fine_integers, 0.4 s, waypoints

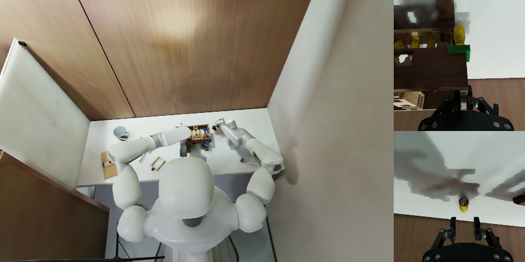R 657 -194 49, 55 27 -79, -45 89 -1, 28. L 561 38 140, 51 1 -86, 1 100 2, 9. Camera -136 -29 1298, 52 -2 -85, -7 -100 -3
65674,-19364,4909,-5803,24182,1917,2775,56084,3763,14033,206,26110,170,863

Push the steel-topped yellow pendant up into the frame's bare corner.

67846,-18323,1767,-6030,23976,1550,2847,56088,3791,14033,223,26127,160,0
